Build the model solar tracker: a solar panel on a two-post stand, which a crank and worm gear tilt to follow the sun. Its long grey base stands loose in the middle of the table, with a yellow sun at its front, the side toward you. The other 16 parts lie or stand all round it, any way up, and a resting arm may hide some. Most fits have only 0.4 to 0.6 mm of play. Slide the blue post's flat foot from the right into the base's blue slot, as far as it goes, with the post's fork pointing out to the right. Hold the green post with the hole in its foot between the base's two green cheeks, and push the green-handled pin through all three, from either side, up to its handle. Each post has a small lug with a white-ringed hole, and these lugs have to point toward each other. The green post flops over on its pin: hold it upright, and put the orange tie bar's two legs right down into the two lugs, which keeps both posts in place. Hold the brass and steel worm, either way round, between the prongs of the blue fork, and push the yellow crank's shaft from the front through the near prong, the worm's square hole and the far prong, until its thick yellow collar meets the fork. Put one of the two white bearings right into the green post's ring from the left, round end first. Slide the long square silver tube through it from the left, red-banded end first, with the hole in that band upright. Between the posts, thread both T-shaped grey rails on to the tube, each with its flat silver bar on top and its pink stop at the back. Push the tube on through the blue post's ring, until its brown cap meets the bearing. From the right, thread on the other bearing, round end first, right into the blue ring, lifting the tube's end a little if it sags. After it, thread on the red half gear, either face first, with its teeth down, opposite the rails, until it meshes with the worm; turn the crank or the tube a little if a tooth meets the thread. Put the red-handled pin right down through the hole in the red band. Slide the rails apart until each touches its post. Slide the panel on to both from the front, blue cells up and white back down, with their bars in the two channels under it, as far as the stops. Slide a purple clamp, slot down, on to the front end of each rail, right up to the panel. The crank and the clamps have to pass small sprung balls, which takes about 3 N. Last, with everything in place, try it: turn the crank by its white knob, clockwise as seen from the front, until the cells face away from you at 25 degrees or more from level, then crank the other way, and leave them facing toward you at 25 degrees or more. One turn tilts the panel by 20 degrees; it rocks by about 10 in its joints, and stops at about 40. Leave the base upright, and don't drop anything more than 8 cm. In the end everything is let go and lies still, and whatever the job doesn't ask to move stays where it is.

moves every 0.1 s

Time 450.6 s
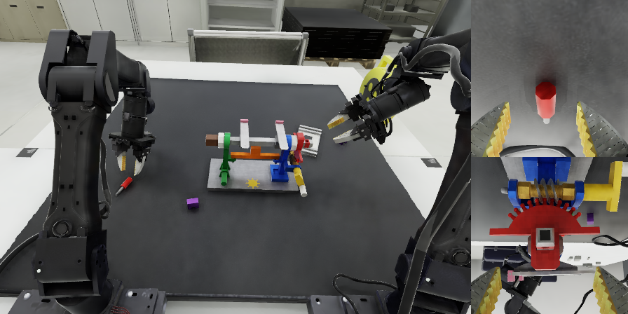C541 R565590379423563502498501400053 L433625374485587453596501471040

L499510491
L499508492
L498507492
L498507492
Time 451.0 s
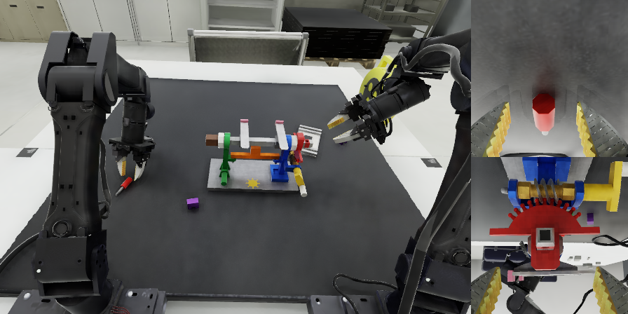C541 R565590379423563502498501400053 L433628372485587453596501471040

L498507492
L499504494
L499501495
L500499497
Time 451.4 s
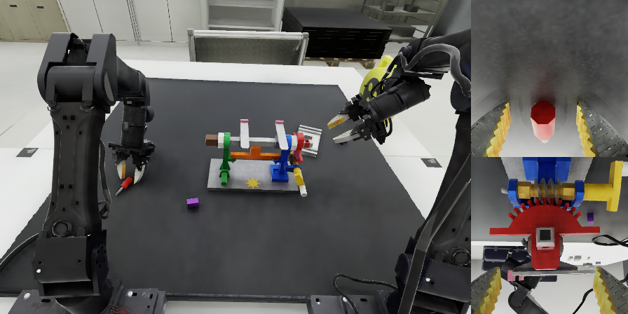C541 R565590379423563502498501400053 L432630371485587452596500471040

L500499497
L500499497
L500499497
L500499497
L500499497
L500499497
L500499497499500501460
L500499498499500501460
L499499500500500501486
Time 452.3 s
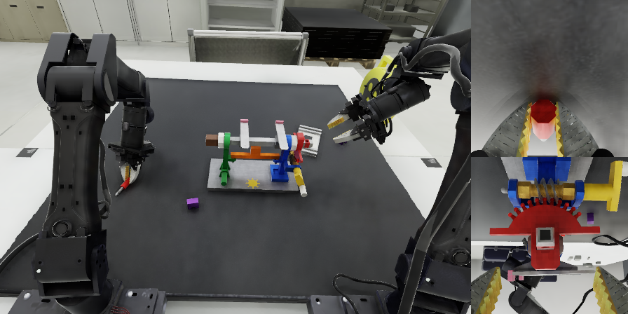C541 R565590379423563502498501400053 L432630371485586451596500470013

L500499500500500501487
L500499500500499500487
L500499501500500500487
L500494502501500500490
L501489503
L501480503
L501471504
L501474509504500499490
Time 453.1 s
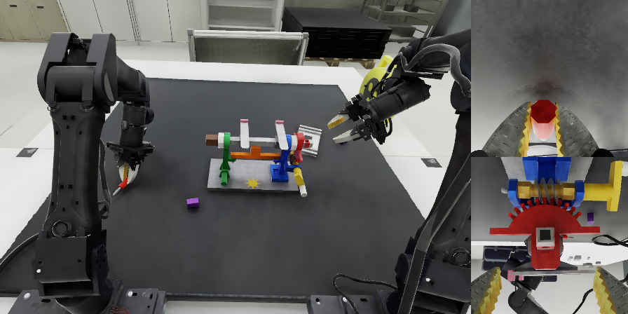C541 R565590379423563502498501400053 L432627368485584448595499470013

L501479512507500500490
L501482511507500500490
L501484510506499500490
L501486509505500500490
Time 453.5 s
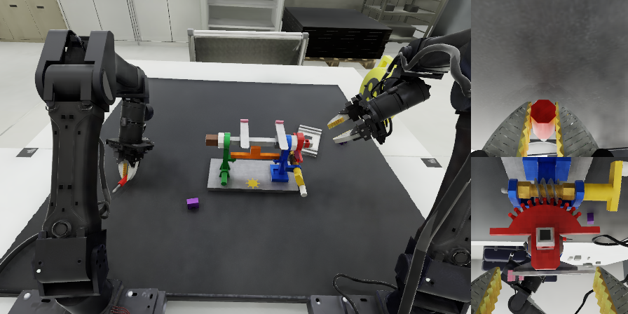C541 R565590379423563502498501400053 L432626369485585449595499470013

L501486509505500500490
L501488508504500499490
L501491506503500499490
L501497502
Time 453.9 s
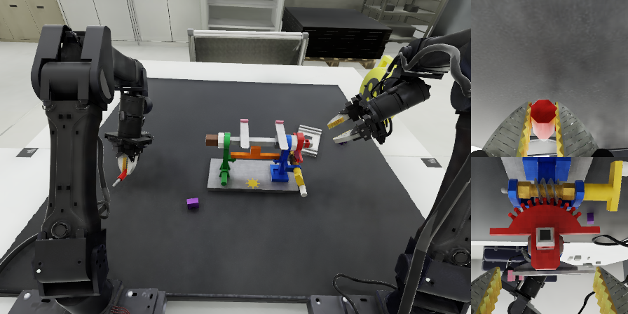C541 R565590379423563502498501400053 L432622372484587453595501470013

hold
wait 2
L503491510504500500490
L505481521509501500490
L515472536516502499490
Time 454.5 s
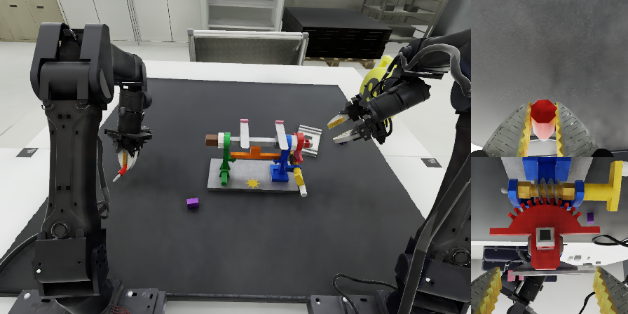C541 R565590379423563502498501400053 L432619376484589458595503470013

L525467542521504497490
L533471539520505496490
L535477534518505495490
L534482531516504495490
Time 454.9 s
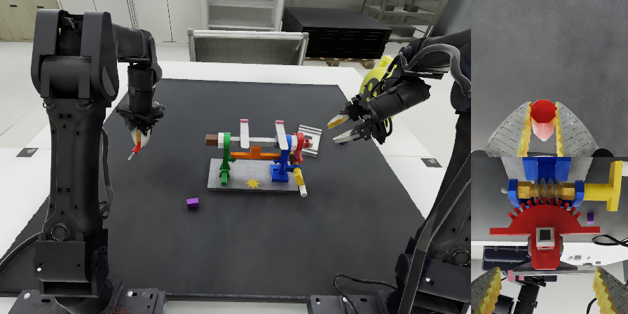C541 R565590379423563502498501400053 L441609387485596478593506465013

L535484527515504494490
L537483526515504493490
L538481526516505493490
L527486519511503495490
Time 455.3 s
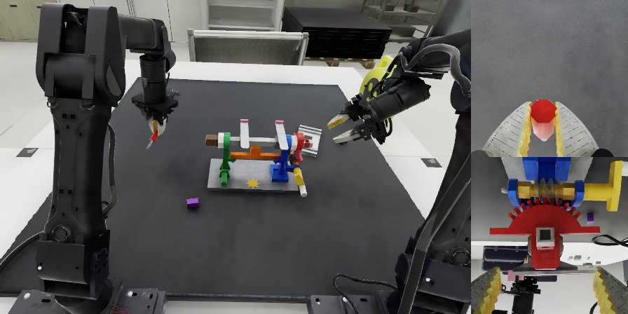C541 R565590379423563502498501400053 L452604395490599493591507460013

L528486516510503494490
L532486517511503493490
L539483520514505492490
L532485515511504494490
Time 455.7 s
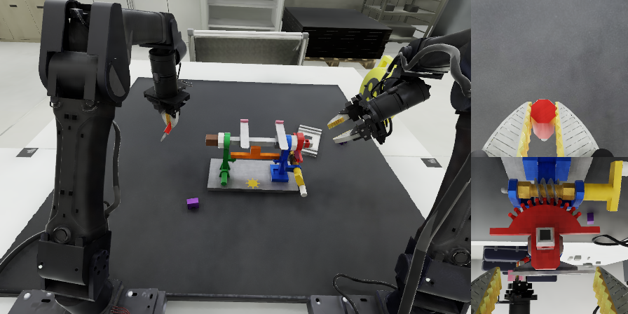C541 R565590379423563502498501400053 L460601399495600503590506456013

L533484513510504493490
L535484514511504492490
L541481516513505491490
L533484511510504493490
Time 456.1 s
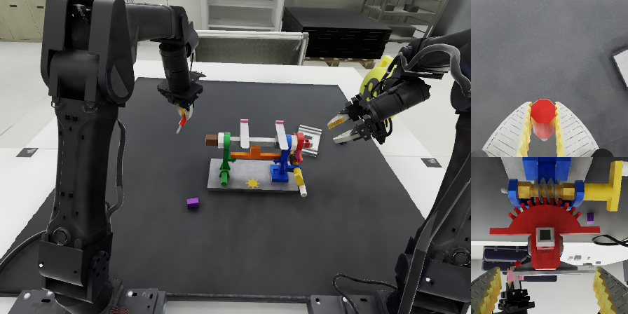C541 R565590379423563502498501400053 L472596403503599516587506450013

L534484508509504492490
L536484508509505492490
L543482508510506491490
L534486505508505492490
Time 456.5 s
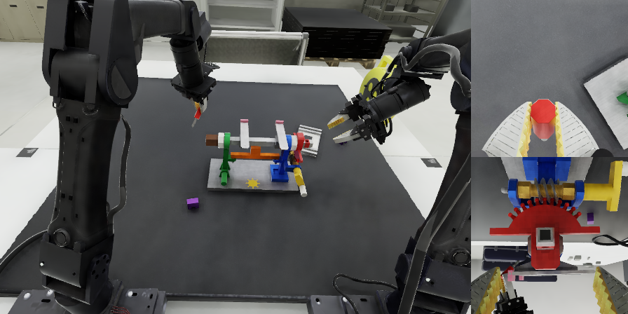C541 R565590379423563502498501400053 L482591406511596525583505445013

L534485504508505492490
L536485503508506491490
L542485501509507490490
L534491498505506492490
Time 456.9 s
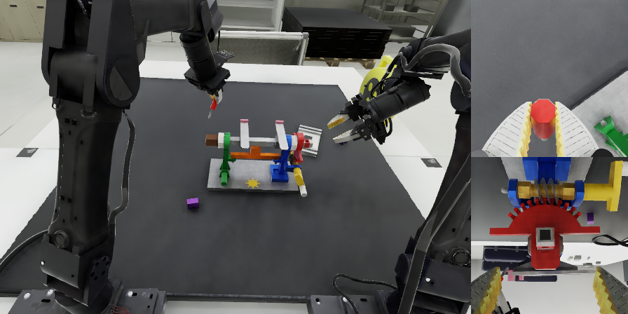C541 R565590379423563502498501400053 L492585408519592534580505441013

L533493494504506493490
L536492495505506492490
L541489494507508490490
L533492492504506492490
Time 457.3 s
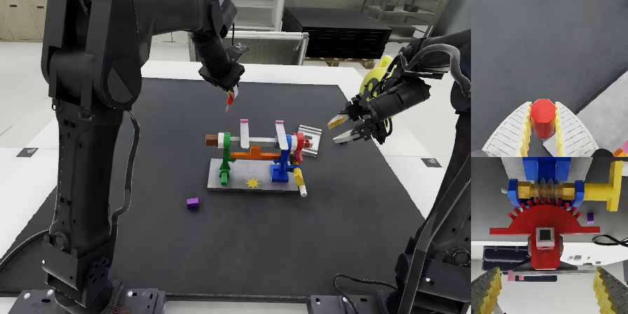C541 R565590379423563502498501400053 L504580407530587540575504434013

L532493490503507492490
L535493491504507492490
L542491489505509491490
L533494489503507493490
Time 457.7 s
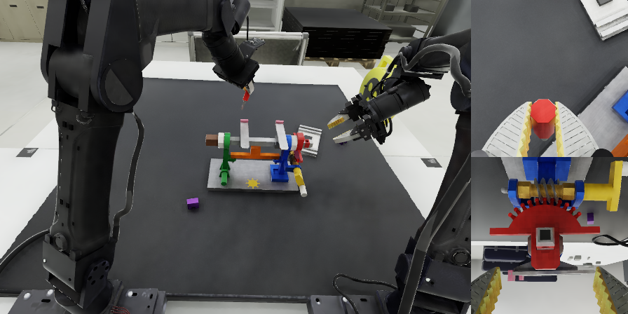C541 R565590379423563502498501400053 L515576406540581543569503428013

L531494487503507492490
L534493485504508491490
L539491482505509490490
L531495484502508492490
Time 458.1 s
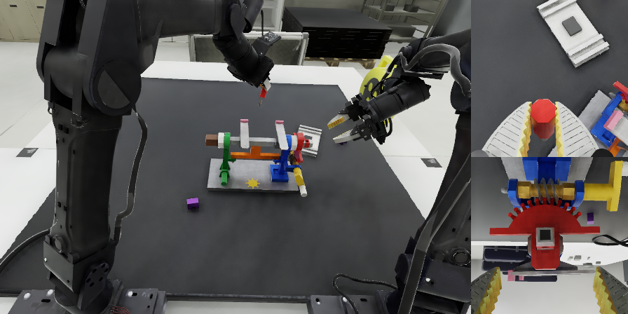C541 R565590379423563502498501400053 L524572403549574545564504424013

L530497482502508492490
L533497481503509491490
L538496477504510491490
L541498471504512490490
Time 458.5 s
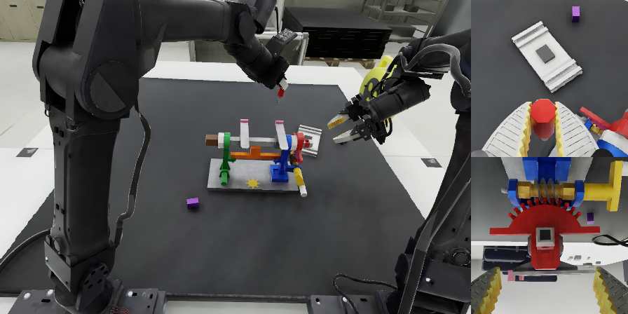C541 R565590379423563502498501400053 L537568398562565545556504417013

L540501469504512489490
L535504469503512490490
L529514468501511492490
L523520469501510493490
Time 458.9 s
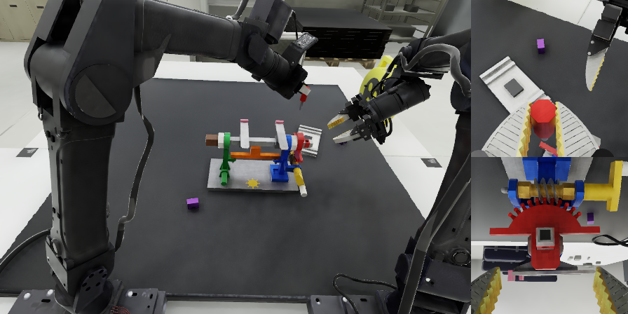C541 R565590379423563502498501400053 L548568389574554541546505411013

L518523472500509494490
L514522475499507495490
L510516481498505497490
L505514485498504498490
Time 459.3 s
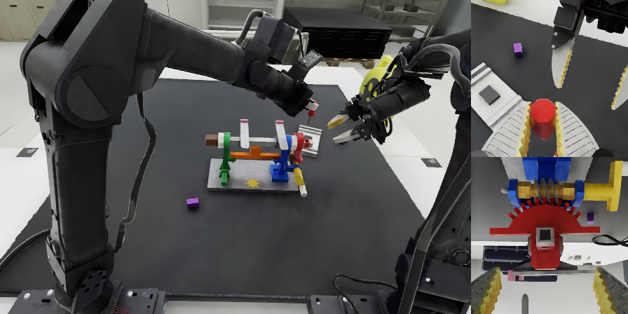C541 R565590379423563502498501400053 L552573383578550537540504408014

L502512489499503498490
L501514490
L501515491
L501514491
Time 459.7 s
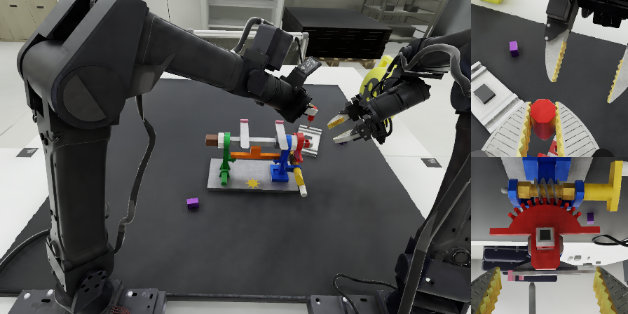C541 R565590379423563502498501400053 L552576382579550536539504408014

L501513491
L501513490
L502511491
L502508492
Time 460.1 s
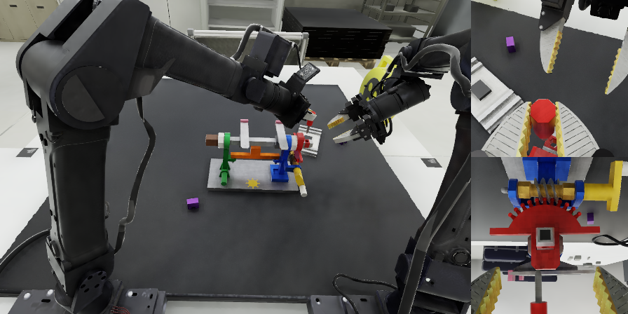C541 R565590379423563502498501400053 L551578381579550536539504408014

L502506494
L502505495
L502505495
L502505495
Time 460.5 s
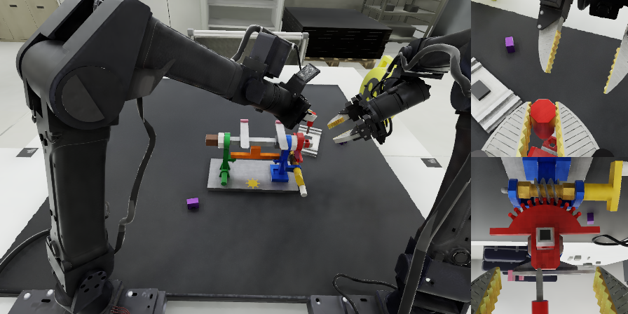C541 R565590379423563502498501400053 L551579380579550535539504408014

L502505495
L501503497
L501501498
hold
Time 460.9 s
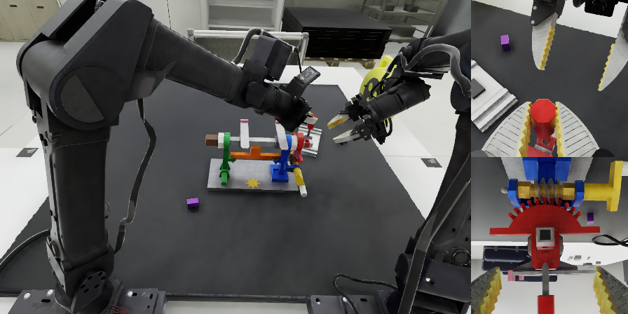C541 R565590379423563502498501400053 L552580379580550534538503408014

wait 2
L500503500
L501505501
L501508500
L501509500500501501490
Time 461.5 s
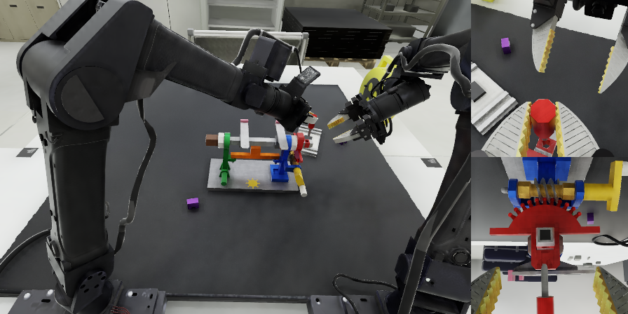C541 R565590379423563502498501400053 L552580379580548535538503408014

L501512500
L501513501
L501513501
L500513500
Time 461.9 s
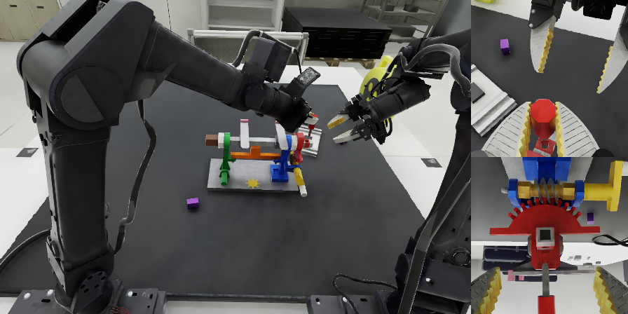C541 R565590379423563502498501400053 L552580379581548535538503407014

L500513501
L500513501
L501512501
L501512501
L501512501
L500511501
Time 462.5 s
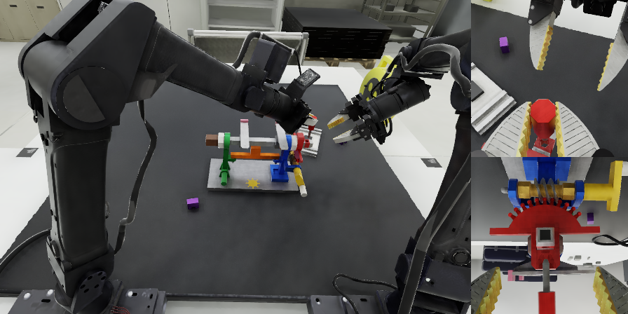C541 R565590379423563502498501400053 L552581379580549534538503407014

L500509501
L500504501
L500502501
hold
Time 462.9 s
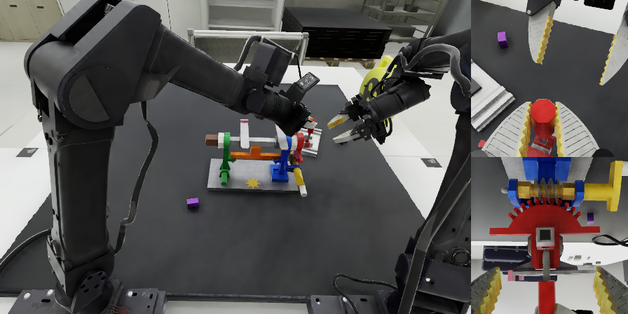C541 R565590379423563502498501400053 L552583379580550534537503407014

hold
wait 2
L500501501
L500503501
L499505501
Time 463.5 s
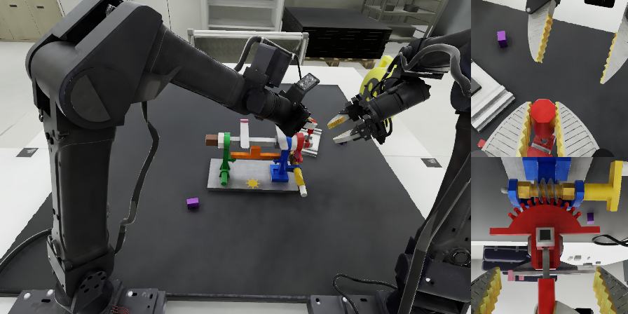C541 R565590379423563502498501400053 L552583379580550534537503407014

L499505502
L498508501
L499510500
L499513500
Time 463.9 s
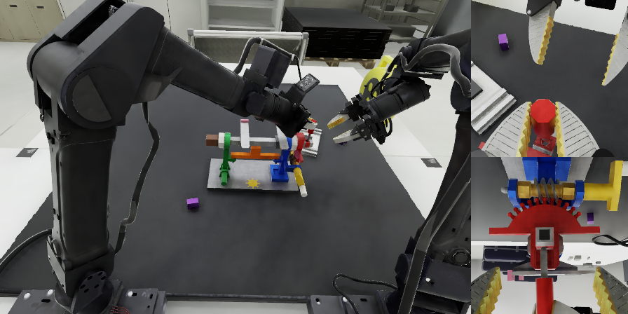C541 R565590379423563502498501400053 L553583380581548534537504407014

L498516500
L498516500
L498519499
L500500500500500500490
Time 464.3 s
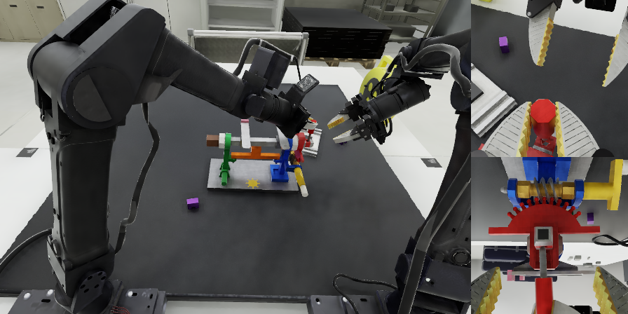C541 R565590379423563502498501400053 L553583380581547535537505407014

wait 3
L499502501
L499503501
L499504502498499501490
L499505502
L499505502497499502490
L499506501497499502490
L499507501497499502490
